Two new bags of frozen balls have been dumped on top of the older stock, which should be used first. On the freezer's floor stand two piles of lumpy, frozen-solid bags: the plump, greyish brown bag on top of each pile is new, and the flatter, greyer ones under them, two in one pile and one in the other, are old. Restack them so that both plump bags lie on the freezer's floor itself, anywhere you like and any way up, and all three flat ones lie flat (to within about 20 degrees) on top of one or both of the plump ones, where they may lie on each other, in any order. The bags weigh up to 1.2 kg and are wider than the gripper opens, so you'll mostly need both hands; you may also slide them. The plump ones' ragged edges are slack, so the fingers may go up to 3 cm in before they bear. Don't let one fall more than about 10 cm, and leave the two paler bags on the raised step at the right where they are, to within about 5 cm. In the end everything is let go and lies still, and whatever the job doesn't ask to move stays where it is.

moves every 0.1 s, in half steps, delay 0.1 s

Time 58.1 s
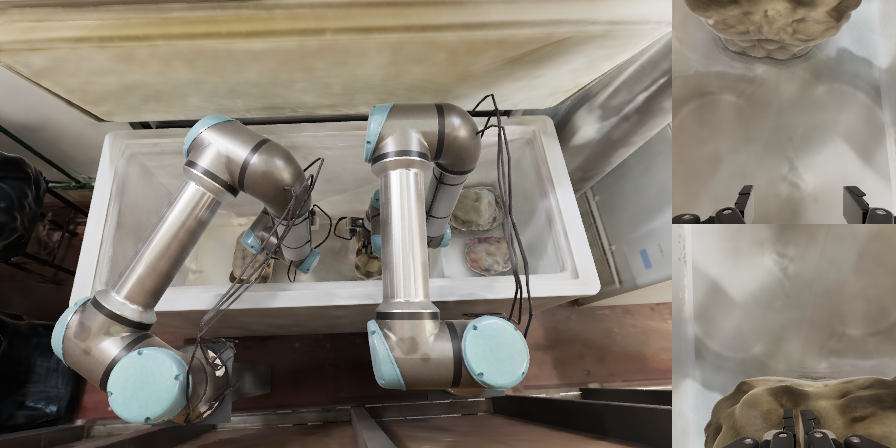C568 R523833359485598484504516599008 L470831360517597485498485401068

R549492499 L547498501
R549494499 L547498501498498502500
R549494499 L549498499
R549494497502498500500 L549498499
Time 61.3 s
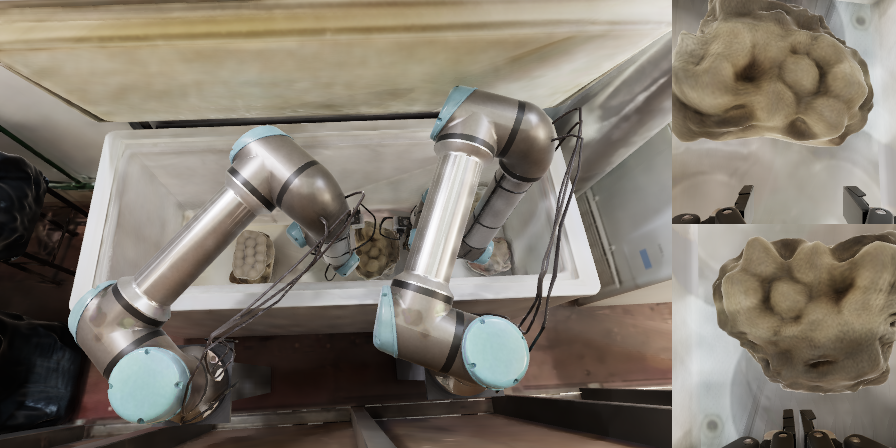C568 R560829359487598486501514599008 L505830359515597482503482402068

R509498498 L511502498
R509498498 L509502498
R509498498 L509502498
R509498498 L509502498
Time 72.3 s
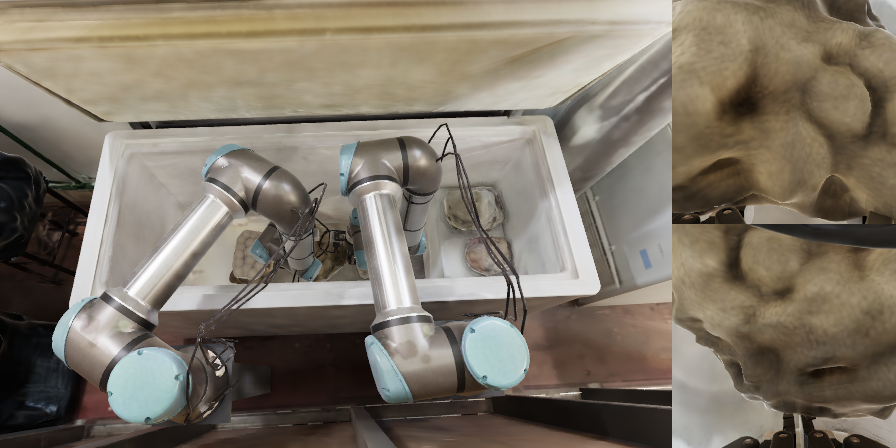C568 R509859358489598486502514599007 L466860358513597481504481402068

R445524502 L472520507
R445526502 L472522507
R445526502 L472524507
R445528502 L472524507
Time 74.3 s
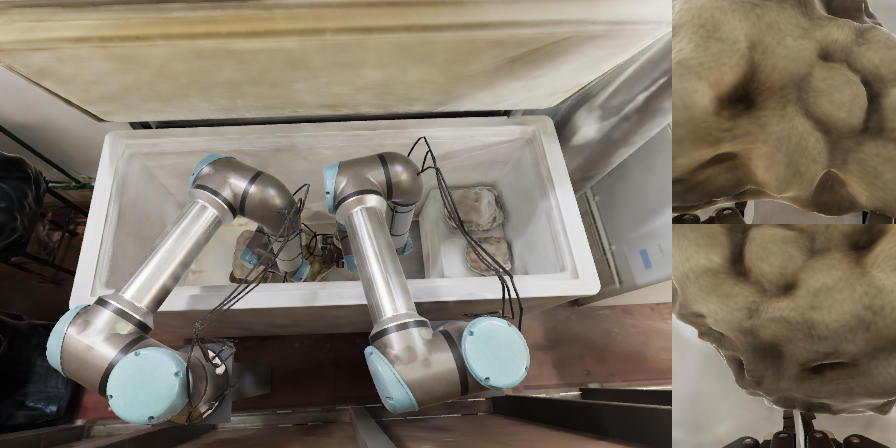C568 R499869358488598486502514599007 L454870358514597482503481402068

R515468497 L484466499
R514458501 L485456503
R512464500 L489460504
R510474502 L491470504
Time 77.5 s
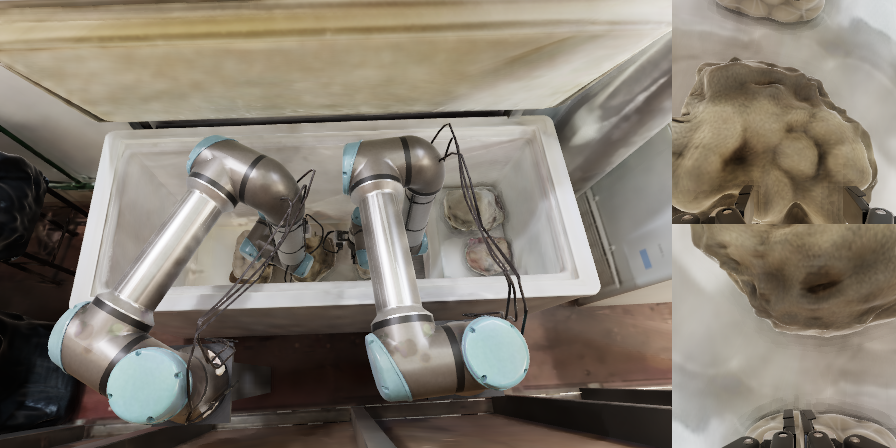C568 R515859359493599486501514599007 L465852358521596480501479402068

R547496501499498496500 L551488501499500494500
R547496501499498494500 L551488501500500492500
R549496501499498494500 L551488501500500492500
R548496503499498494500 L553490502498500491500
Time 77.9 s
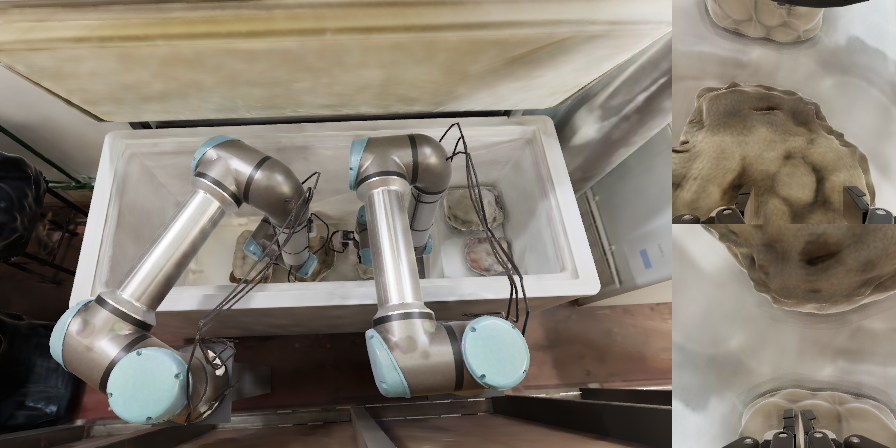C568 R521859359495599485500515599007 L470850358523595480501479402068

R549496501 L553490502497500493500
R546496503499498496500 L551490501497500493500
R549496501499498496500 L551494501497500493500
R549496501 L551496501497500493500
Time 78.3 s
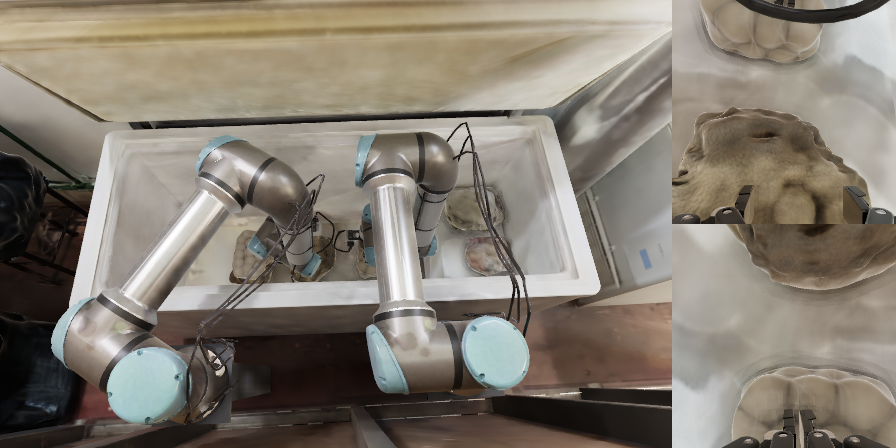C568 R526859359497599485500515599007 L476849358526594479500478402068

R549498501499498494500 L551500501497500493500
R549498501499498494500 L551502499497498493500
R551498501499498494500 L551504498497498493500
R547498501 L548506495497498493500
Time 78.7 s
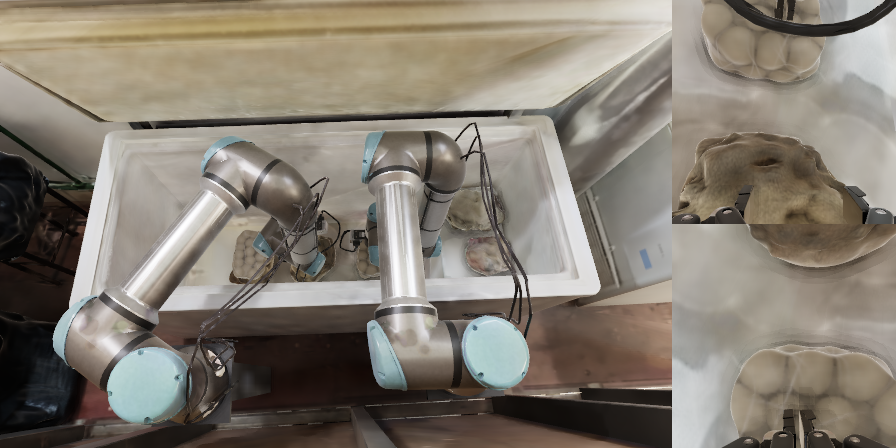C568 R532858360499599485499515599007 L482848359529593478500478403068

R547498501499498496500 L547510497499500494500
R546498503499498496500 L545514496499500494500
R546498503 L545518496499500494500
R546498503499498494500 L545520496497500493500
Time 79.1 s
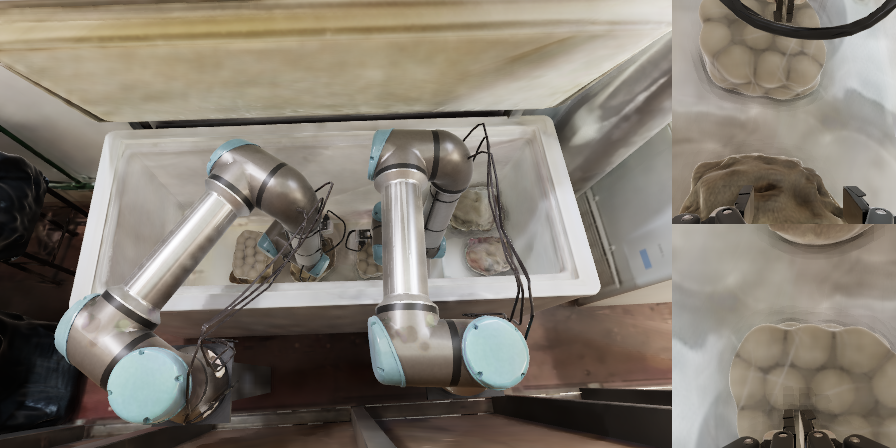C568 R538858360502599484499516599007 L488849359532592478499477403068

R547498501 L545522496497500493500
R545498500 L545522496497500493500
R545498500499498496500 L545522496497500493500
R543498500499498496500 L543524496497500493500
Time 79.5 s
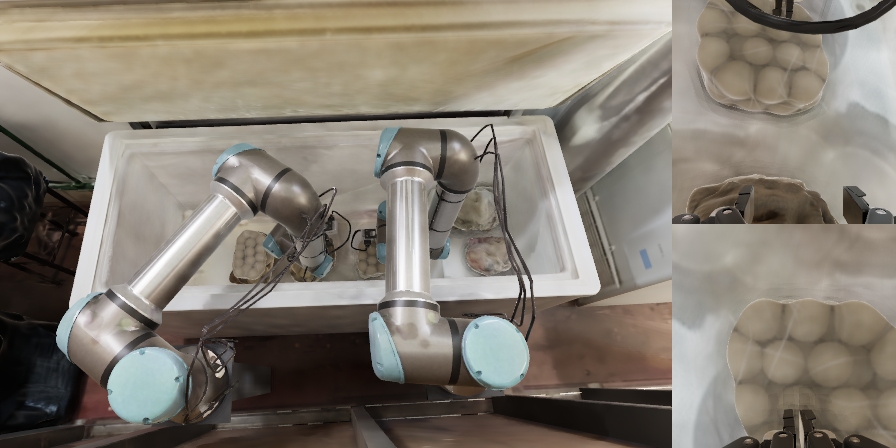C568 R543858361504599484499516599007 L493851359534591478499477403068

R543498500499498494500 L543524496497498495500
R543498500 L543524496497498495500
R541498500 L542522496
R539498499499500496500 L538522495497500495500
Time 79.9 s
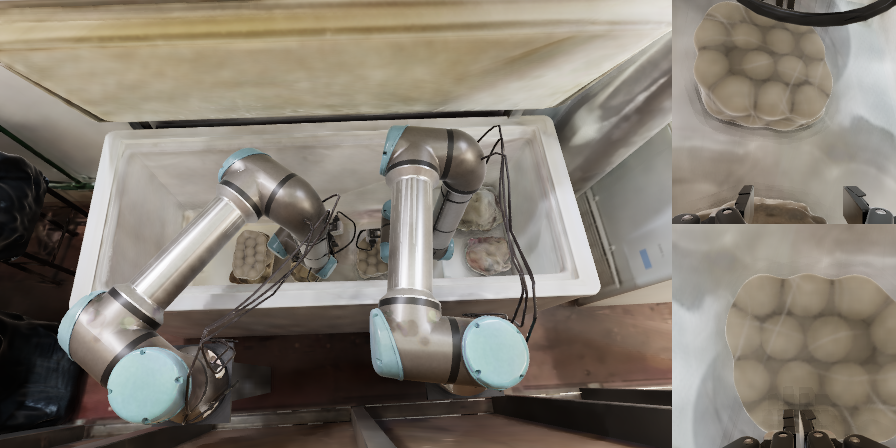C568 R548858361506599484498516599007 L498854359536590477499476403068

R535498500 L533520496
R531498500 L529518495499500496500
R527498499499498496500 L527518495
R525498499 L525516495499500496500
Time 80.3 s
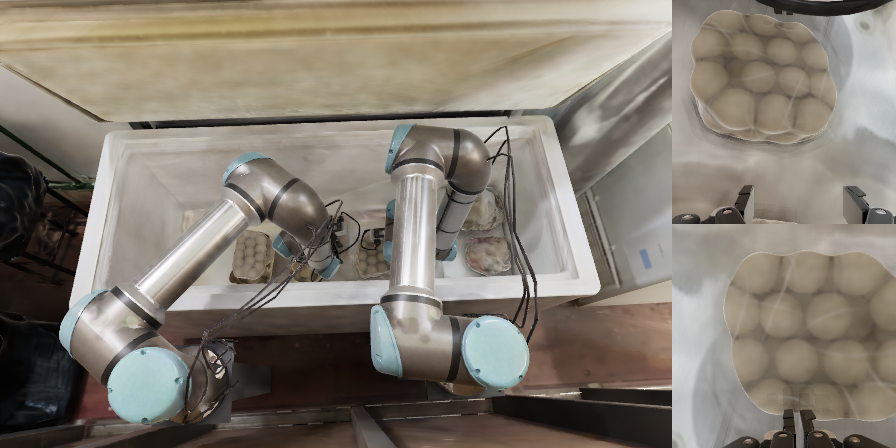C568 R553858361507598484498516599007 L503856359538589476498475403068

R523498498 L523514496
R520500500 L521514496
R518500499 L519512495
R516500499 L517512495498500498500
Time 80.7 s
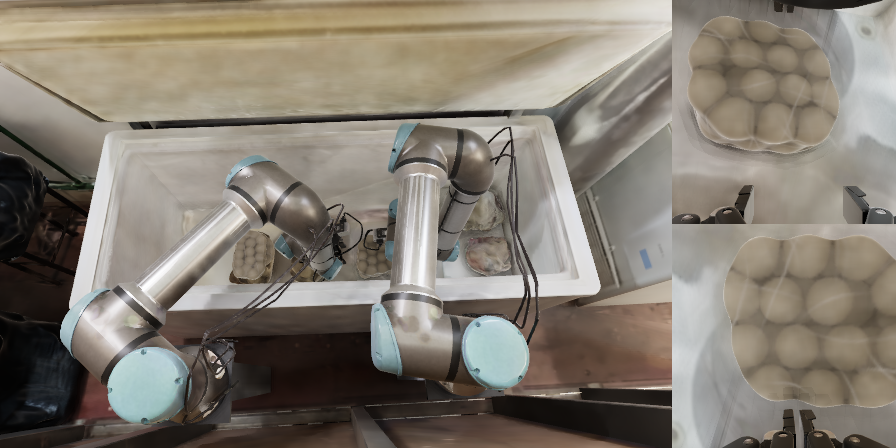C568 R556857361509598484498517599007 L506857359539589476498475403068

R516500499 L515512495
R514500499498500498500 L513510496
R513500498 L511510496
R511500498 L511510496
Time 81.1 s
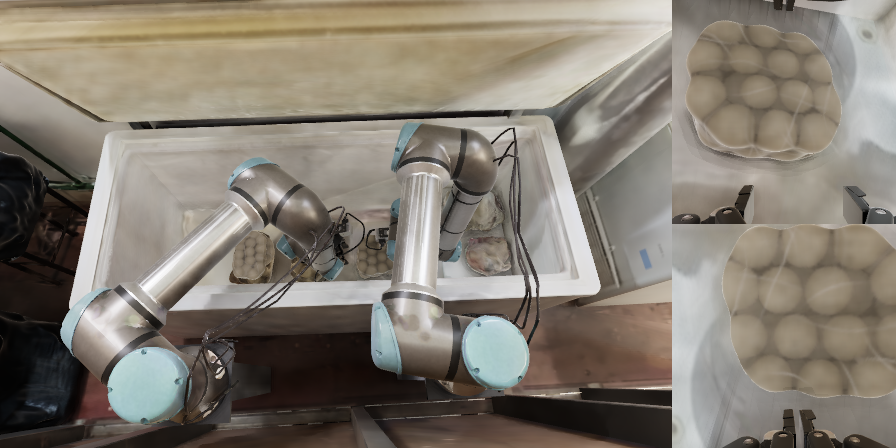C568 R558857361509598484498517599007 L508858359540588476498475403068

R511500498 L509510496498500498500
R509500498 L509508496
R508500500 L507508495
R508500500 L507508495
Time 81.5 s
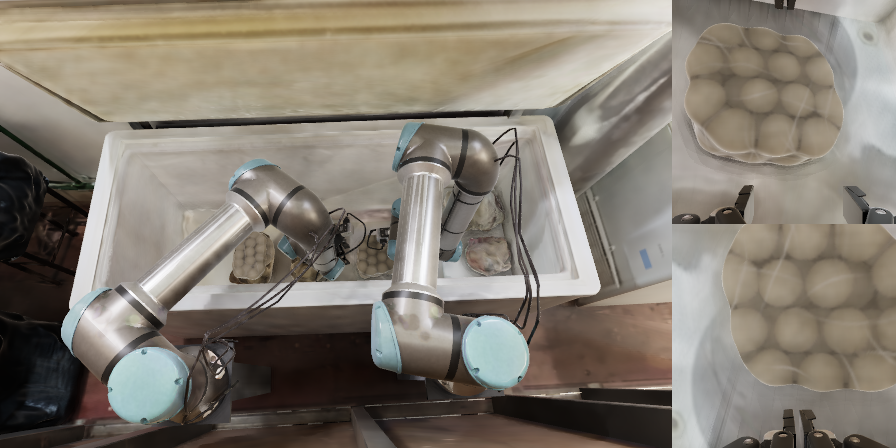C568 R559857361510598483498517599007 L509859359541588476497475403068

R506500499 L507508495
R506500499 L507508495
R506500499 L507508495
R506500499500498498500 L507506495
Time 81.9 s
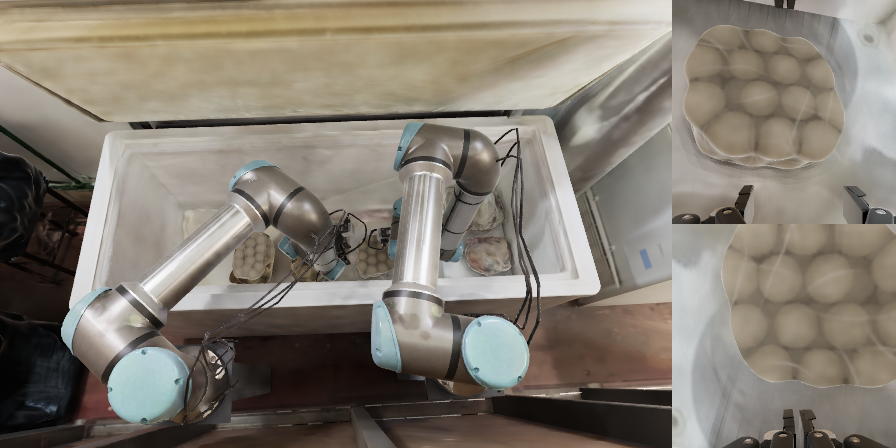C568 R560857361510598483498517599007 L510859359541588476497475403068

R508500500 L507506495
R508500500 L507508495498498500500
R509500498 L507508495
R505500497 L505506495
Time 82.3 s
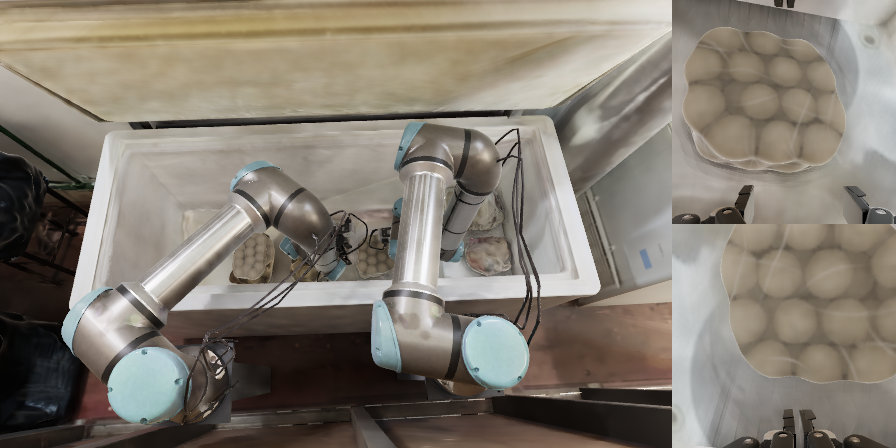C568 R561857362511598484497517599007 L511860359541588476497475403068

R503500496 L503506494
R501500496 L501504496
R501502496 L501504496
R501502496 L501504496
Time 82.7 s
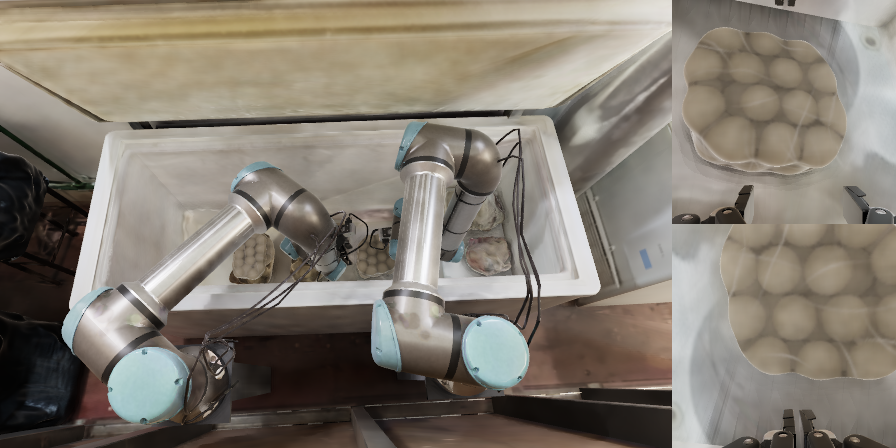C568 R561857362511598484497517599007 L511860359542588476498474403068

R501502496 L501504496
L499502496
L498502498
hold
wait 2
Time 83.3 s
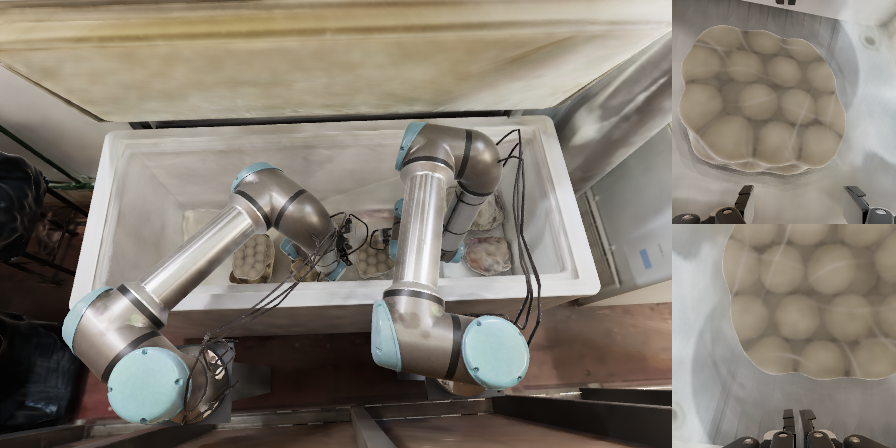C568 R561857361511598483497517599007 L511860359542588476498474403068

hold
R499510504 L503510505
R499520508 L504522509
R498530512 L508532514500502500500
R497538514498502500500 L509540516
R497542514 L509542518
R498540512 L507540516
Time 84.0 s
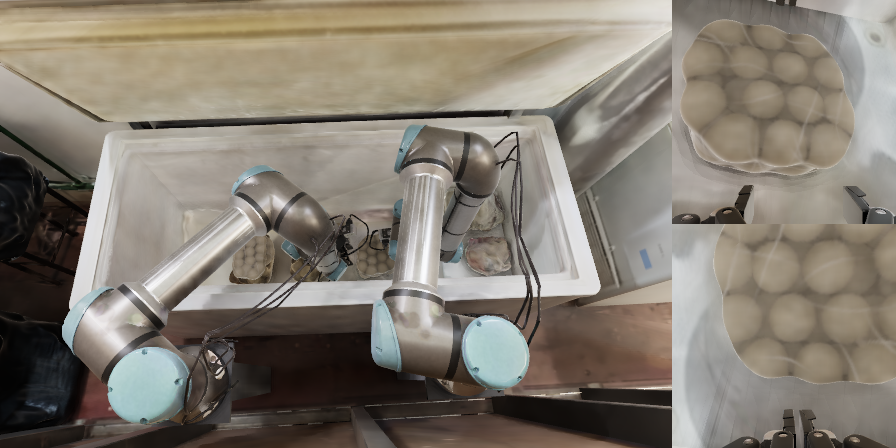C568 R561860362511598483497517599007 L512864360541588475498474403068

R496540509 L508542512
R495542507 L509544508
R493542505 L507542505
R493540503 L508540501
